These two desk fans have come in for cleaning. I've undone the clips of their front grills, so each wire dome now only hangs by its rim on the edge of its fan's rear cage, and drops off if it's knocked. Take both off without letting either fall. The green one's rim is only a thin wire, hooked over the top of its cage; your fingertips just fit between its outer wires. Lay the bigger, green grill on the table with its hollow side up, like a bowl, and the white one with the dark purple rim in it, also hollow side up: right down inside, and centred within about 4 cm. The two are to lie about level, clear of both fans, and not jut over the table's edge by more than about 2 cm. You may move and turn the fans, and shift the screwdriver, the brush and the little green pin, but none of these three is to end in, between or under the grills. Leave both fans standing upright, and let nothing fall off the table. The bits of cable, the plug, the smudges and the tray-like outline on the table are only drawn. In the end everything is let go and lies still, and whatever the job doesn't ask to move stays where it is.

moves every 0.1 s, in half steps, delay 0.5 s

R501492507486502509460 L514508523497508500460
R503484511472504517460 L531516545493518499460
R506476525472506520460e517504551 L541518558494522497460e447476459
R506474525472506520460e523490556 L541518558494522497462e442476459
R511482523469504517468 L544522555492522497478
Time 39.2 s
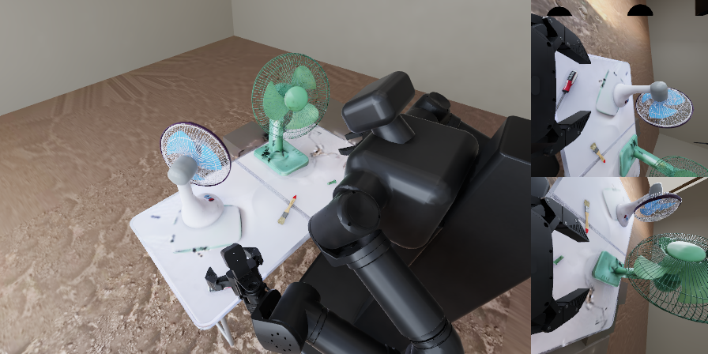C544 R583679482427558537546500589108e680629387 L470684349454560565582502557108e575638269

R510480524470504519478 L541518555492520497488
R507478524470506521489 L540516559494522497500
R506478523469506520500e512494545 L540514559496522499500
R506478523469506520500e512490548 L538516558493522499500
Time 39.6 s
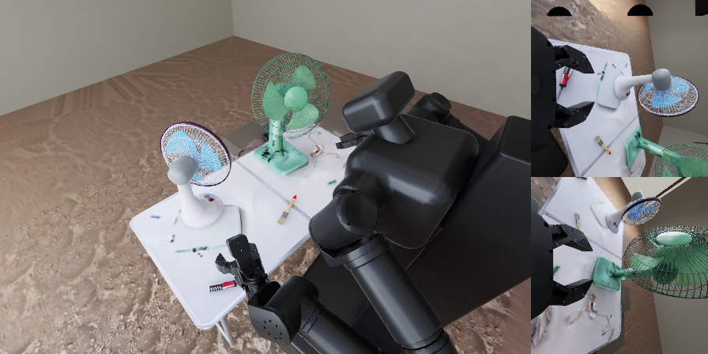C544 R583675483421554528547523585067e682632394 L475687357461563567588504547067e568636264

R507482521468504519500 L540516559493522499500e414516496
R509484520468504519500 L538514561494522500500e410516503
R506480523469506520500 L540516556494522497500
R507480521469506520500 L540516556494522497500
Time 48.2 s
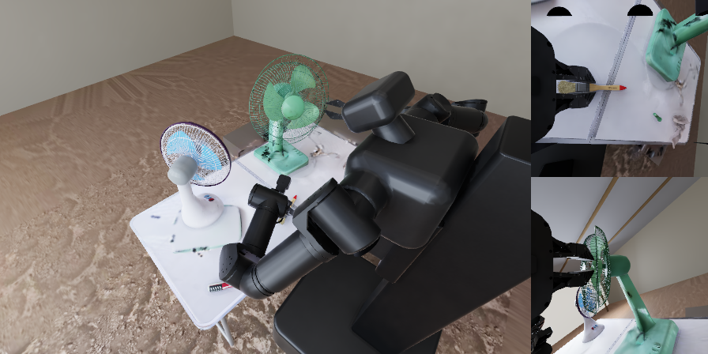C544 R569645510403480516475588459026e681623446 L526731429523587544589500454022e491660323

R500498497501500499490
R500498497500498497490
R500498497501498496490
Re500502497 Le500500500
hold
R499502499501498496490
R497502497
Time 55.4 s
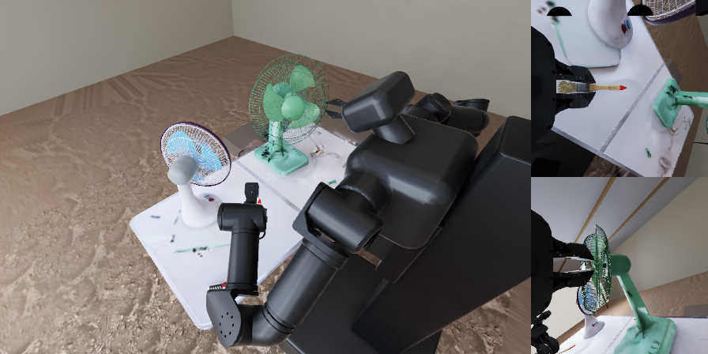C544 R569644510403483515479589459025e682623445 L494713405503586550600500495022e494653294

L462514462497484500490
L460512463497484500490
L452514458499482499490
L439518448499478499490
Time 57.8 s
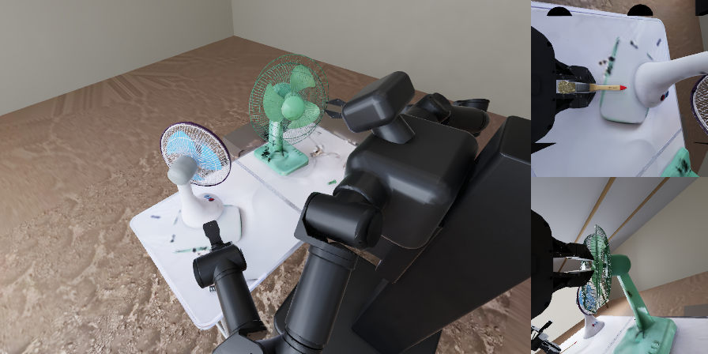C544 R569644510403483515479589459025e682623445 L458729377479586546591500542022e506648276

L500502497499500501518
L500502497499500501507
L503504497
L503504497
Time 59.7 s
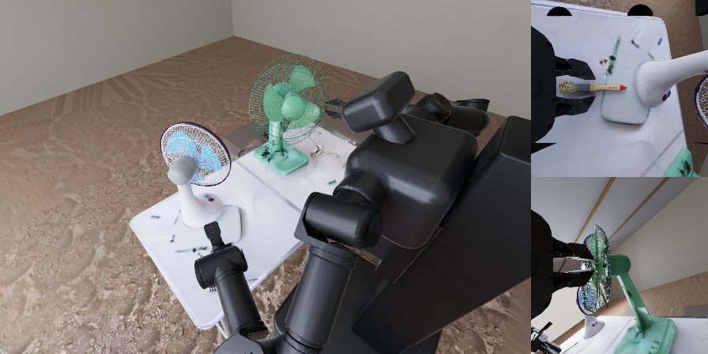C544 R569644510403483515479589459025e682623445 L459730376479587545591500542041e506648276

L563430568525512506500
L563430568525512506500
L565432568523514506500
L567432569523514506500e514524514
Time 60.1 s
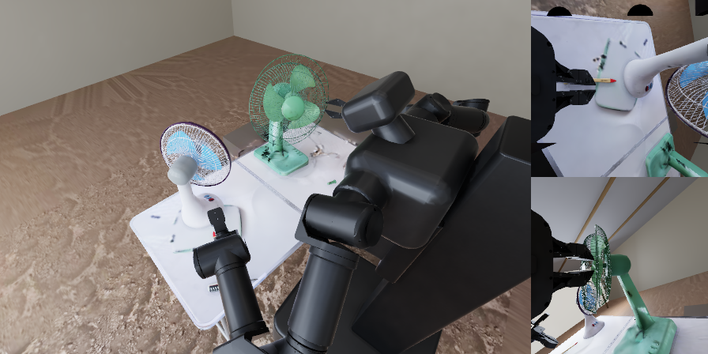C544 R569644510403483515479589459025e682623445 L465712382480584551592499538006e507646274

L563428570524512507500e513528518
L565428570525512506500
L565428570524514507500
L567430569523514506500
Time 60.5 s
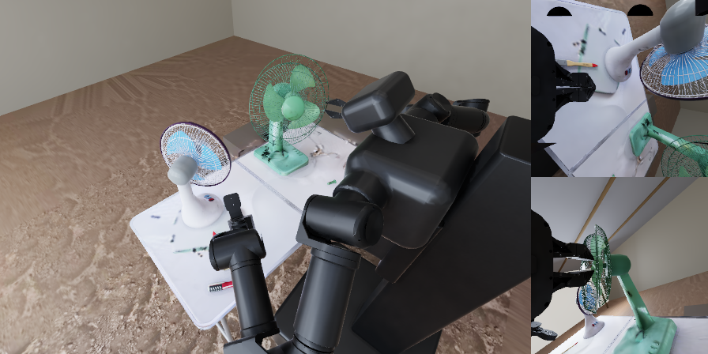C544 R569644510403483515479589459025e682623445 L477698395481573566595497530000e511649274

L564428572523514506500
L564426572525512506500
L561426575523510506500
L563430576520510503500
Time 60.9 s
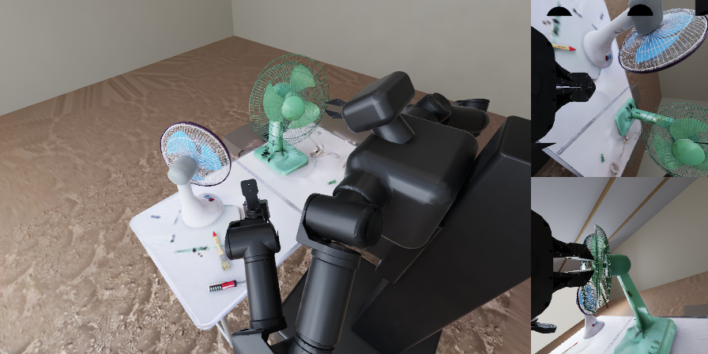C544 R569644510403483515479589459025e682623445 L490684409485561578598498521000e513653277

L557428579520510503500
L553430578518508504500
L548432582517506503500
L548432585516504501500
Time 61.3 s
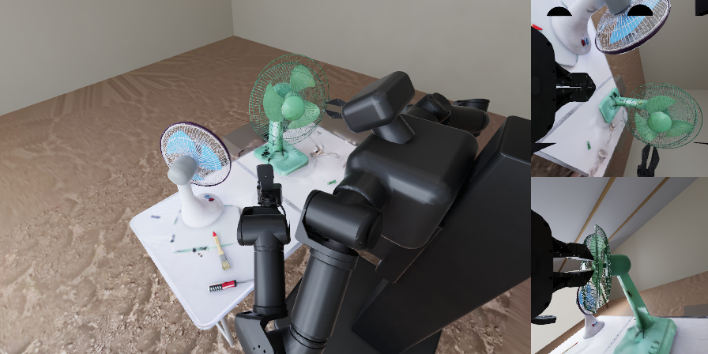C544 R569644510403483515479589459025e682623445 L503671423489547588599499513000e512659285

L546432585516504501500
L547432583516506501500
L546434582516504501500
L547434583514504503500
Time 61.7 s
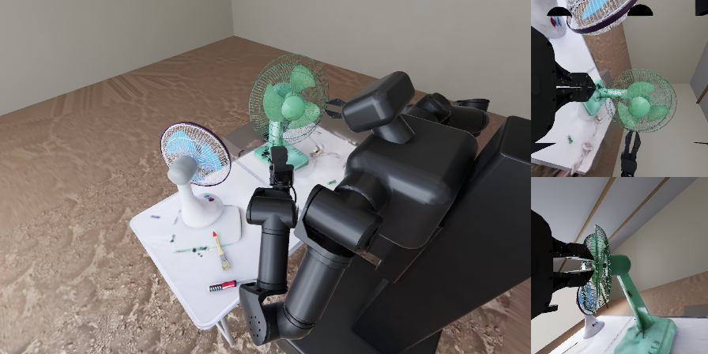C544 R569644510403483515479589459025e682623445 L514657439493535593600500508000e510668303

L547436583513504501500
L546436585514504500500
L537450573511504500500e483474574
L526466559507502501500e472472554
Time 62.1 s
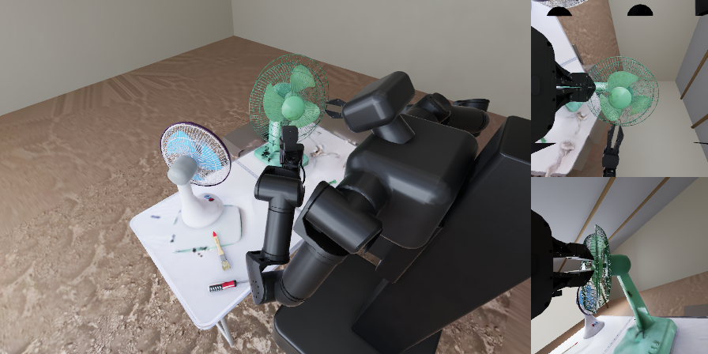C544 R569644510403483515479589459025e682623445 L523643456495524597600499506000e511672325

L514476548506500503500
L514484531
L507494527
L500498528e470478516
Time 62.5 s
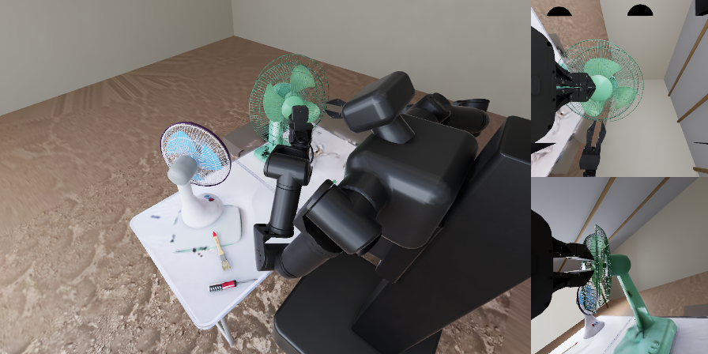C544 R569644510403483515479589459025e682623445 L532631472497515599600499504000e513671344

L500500525e462474513
L494502523
L499500518
L500498514
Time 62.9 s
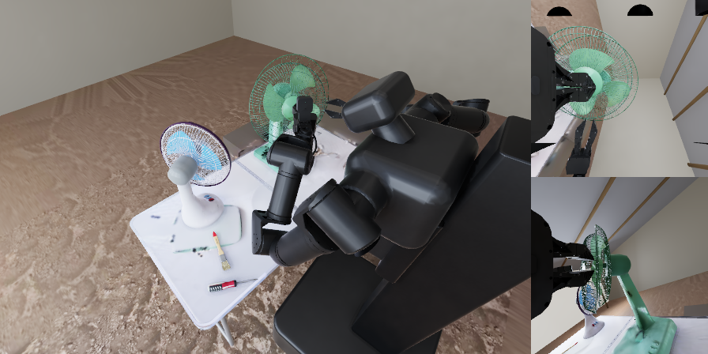C544 R569644510403483515479589459025e682623445 L535627481497511599600499503000e510667352

L500498511e470480504
L500498511e463476503
L494500514
L499500510501502501500
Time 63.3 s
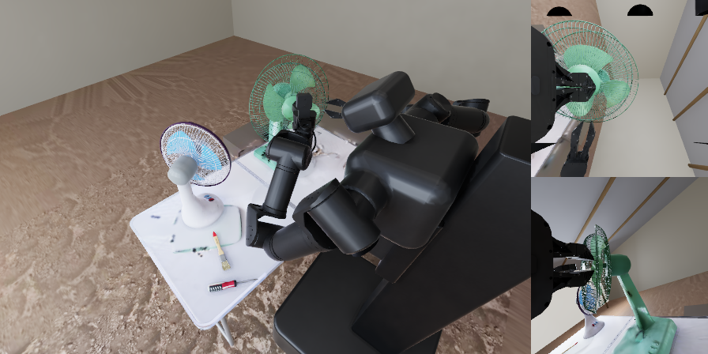C544 R569644510403483515479589459025e682623445 L535627486497512599600499503000e506664355

L500498506
Le487492499
Le489492500
L496500501
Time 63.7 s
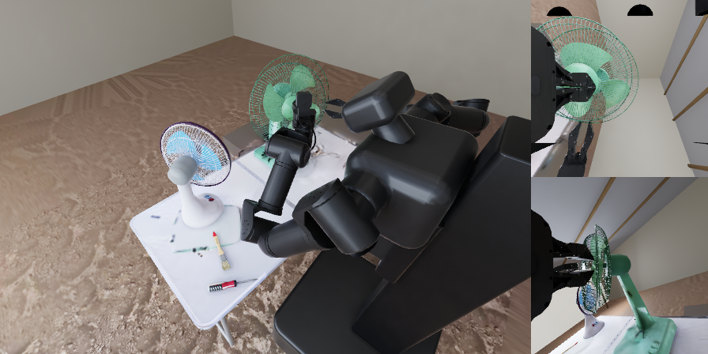C544 R569644510403483515479589459025e682623445 L535627488497511599600499503000e503661357

hold
hold
hold
hold
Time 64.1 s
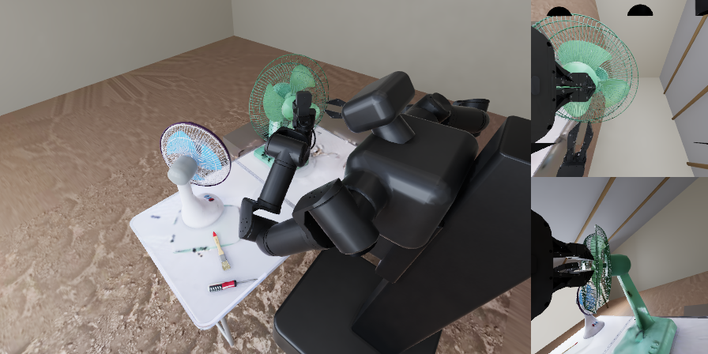C544 R569644510403483515479589459025e682623445 L536627489498511599600499502000e501660357

hold
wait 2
L496472510
L493446521497500500500
L487424527
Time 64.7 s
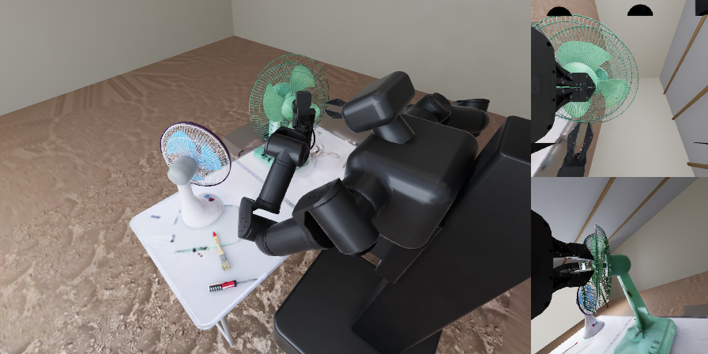C544 R569644510403483515479589459025e682623445 L535627489498511599600500502000e501659358

L487426527499500501500e472438551
L487430527e465430547
L485426530499500501500
L494454517
L494480506
hold
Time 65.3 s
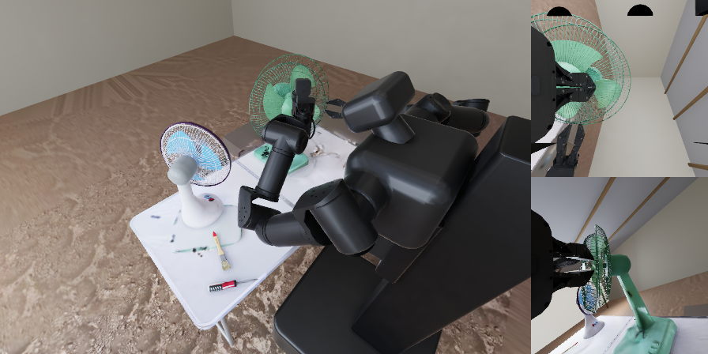C544 R569644510403483515479589459025e682623445 L535617493499513599600499501000e500653365

hold
hold
L499502504
L497504508
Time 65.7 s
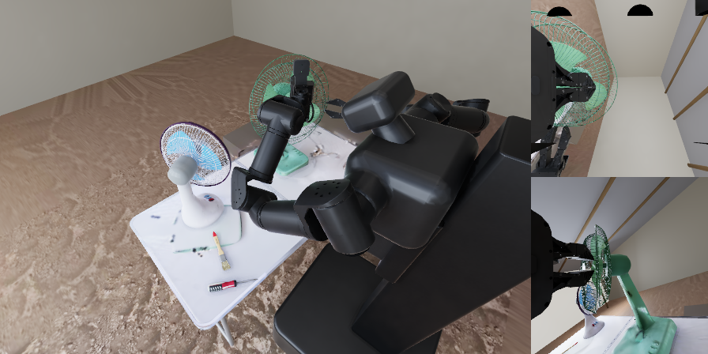C544 R569644510403483515479589459025e682623445 L533606497499514599600499501000e496643372

L499502507e476478496
L500500506e467470493
L493502507
L499504507
L500502506
L500500506e476474496
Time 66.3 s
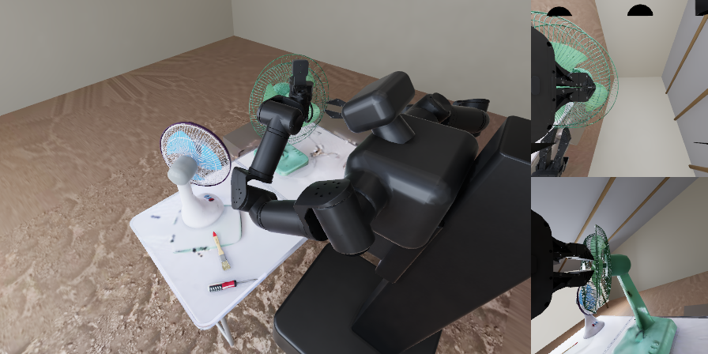C544 R569644510403483515479589459025e682623445 L532607498499514599600499501000e496643372

L500500506e472468494
L493502507
L499504504
L499502504
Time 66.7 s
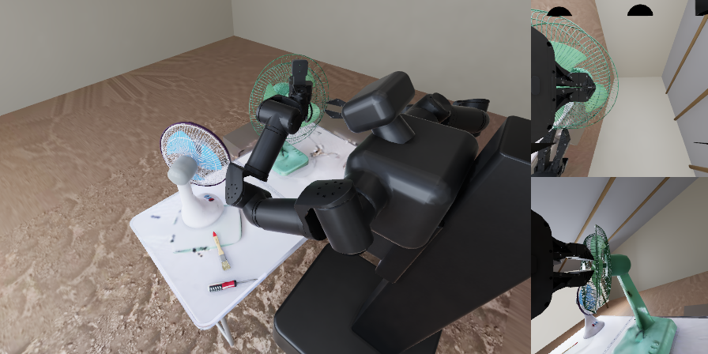C544 R569644510403483515479589459025e682623445 L532608499499514599600499501000e492639372

L500502506e483478497
Le483478497
hold
hold
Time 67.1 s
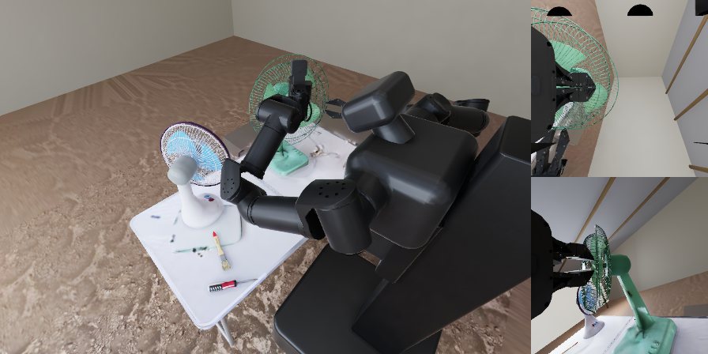C544 R569644510403483515479589459025e682623445 L532608500499514599600499501000e489635371

hold
hold
L499500501
L499500504
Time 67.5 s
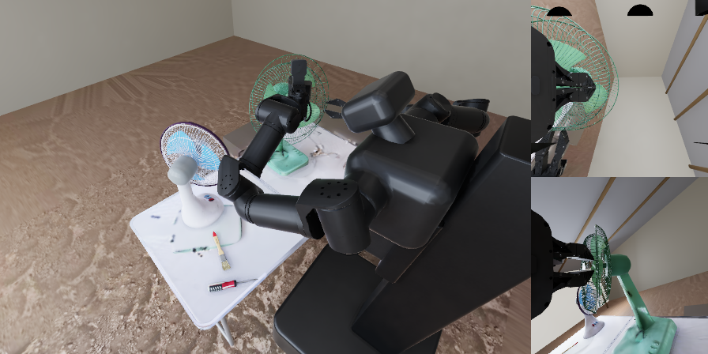C544 R569644510403483515479589459025e682623445 L532608501499514599600499501000e487633371

L497502506
L500502506e487480499
L500500500
L500500500500500500500
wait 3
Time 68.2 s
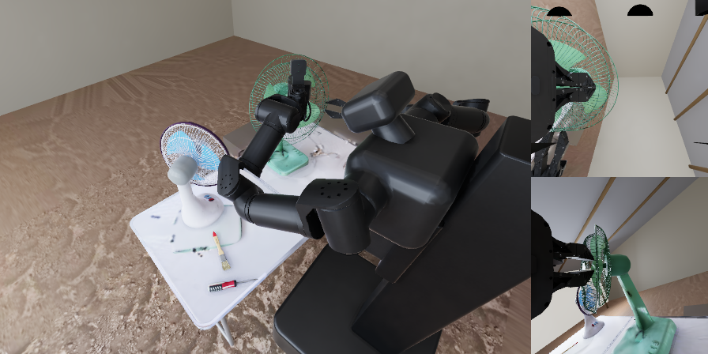C544 R569644510403483515479589459025e682623445 L531608502499514599600499501000e487633371

hold
L501502501
L500502503
R500500500500500500514
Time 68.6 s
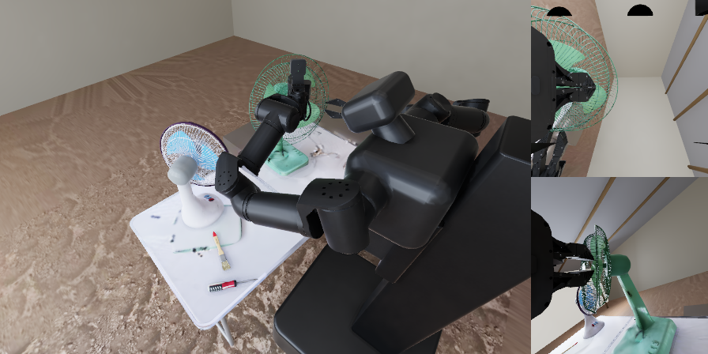C544 R569644510403483515479589459025e682623445 L531608502499514599600499501000e485630371

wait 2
R500500503500500500494
R500500503500500500491
R500500500500500500492
R500500500
hold
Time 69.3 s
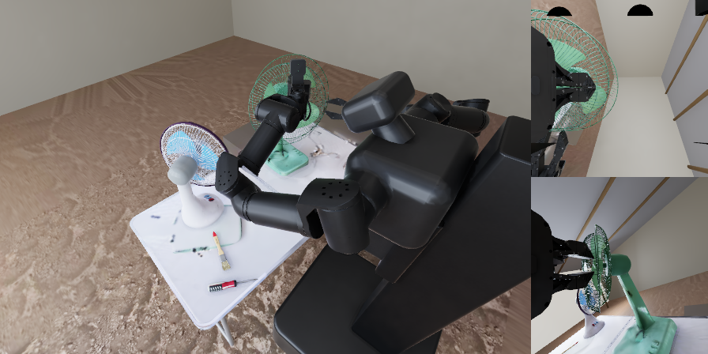C544 R569644509402484515479589459033e682623445 L531608502499514599600498501000e486630371

hold
hold
L500500503
L499502504
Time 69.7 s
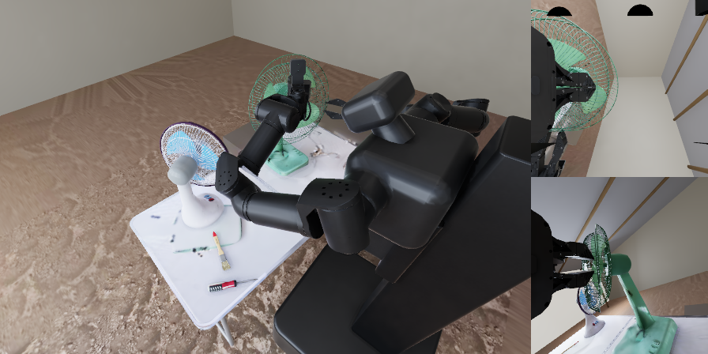C544 R569645509402484514479589459029e682622445 L531608502499514599600498501000e486630371

L497502506
L496504507
L500500500
L500500500
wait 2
